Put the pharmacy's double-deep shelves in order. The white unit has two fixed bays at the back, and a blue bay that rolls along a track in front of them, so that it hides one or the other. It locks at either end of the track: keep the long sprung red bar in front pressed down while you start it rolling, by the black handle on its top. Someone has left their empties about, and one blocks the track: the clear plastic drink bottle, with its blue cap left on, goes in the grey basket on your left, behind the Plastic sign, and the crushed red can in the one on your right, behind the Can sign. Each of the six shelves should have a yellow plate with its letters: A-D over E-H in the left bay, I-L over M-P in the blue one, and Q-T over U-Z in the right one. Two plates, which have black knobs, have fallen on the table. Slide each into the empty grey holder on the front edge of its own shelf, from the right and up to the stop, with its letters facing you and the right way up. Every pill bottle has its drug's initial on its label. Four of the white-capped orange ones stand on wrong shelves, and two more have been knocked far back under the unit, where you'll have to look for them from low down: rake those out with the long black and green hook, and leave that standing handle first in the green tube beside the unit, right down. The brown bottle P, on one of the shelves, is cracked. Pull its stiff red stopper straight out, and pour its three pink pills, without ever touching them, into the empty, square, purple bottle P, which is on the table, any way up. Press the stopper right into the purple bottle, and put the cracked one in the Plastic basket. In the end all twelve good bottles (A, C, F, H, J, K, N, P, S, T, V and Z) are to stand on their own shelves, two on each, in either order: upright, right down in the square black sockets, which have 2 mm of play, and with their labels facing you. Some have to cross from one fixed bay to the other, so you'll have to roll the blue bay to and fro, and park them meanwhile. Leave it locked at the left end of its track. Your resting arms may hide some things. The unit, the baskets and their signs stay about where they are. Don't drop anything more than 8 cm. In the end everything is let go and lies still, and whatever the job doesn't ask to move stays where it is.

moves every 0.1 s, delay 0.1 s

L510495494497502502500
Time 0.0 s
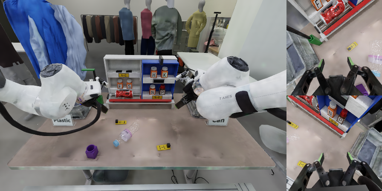C534 R556603387480583552578481560087e608504258 L445615385516586548587511451087e403503262

L521491487493503503500
L528487484491504504500
L526490484492504504500
L525496484492503504500
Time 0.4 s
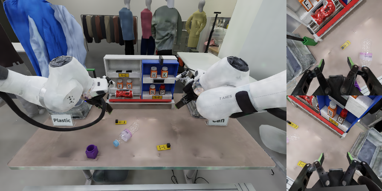C534 R556603387480583552578481560087e608504258 L455612379514592538583510445087e403503259

L527497483492504504500
L527498484492504504500
L527499485492504504500
L527501485492504504500
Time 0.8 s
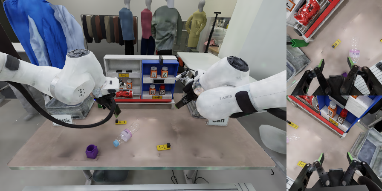C534 R556603387480583552578481560087e608504258 L465611373511596527580508440087e405503260

L528501485492503504500
L527504485491503504500
L526506485491504504500
L516503492495502502500
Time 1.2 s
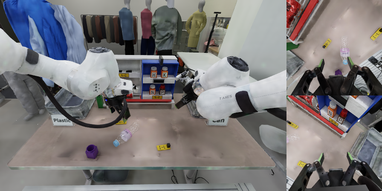C534 R556603387480583552578481560087e608504258 L476613366506599515576505435087e408504265

L513505493496502502500
L511509492496502502500
L516511491495503502500
L510505497497501501500
